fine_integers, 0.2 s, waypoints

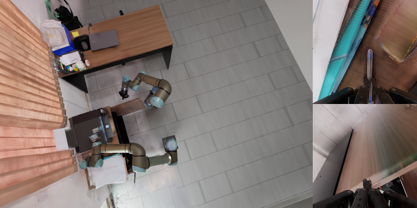R 402 -334 4, 37 41 -83, -74 67 0, 0. L 744 212 18, -24 -13 -96, 49 -87 0, 7. Camera 129 156 1727, -5 -19 -98, -97 25 0
40152,-33419,382,-10492,23631,3175,0,74397,21216,1850,29455,7712,-4189,653

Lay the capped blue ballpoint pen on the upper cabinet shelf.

40162,-33428,401,-10478,23643,3177,1,74429,21188,3456,29448,7706,-4144,10
